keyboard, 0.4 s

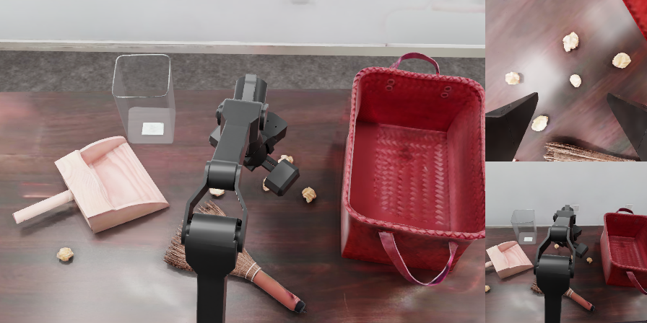R 32 998 694, 18 96 23, 74 2 -67, 86. Camera 1074, 0 81 58, 100 0 0

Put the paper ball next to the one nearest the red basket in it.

> d4 f4 s2 k1 e2
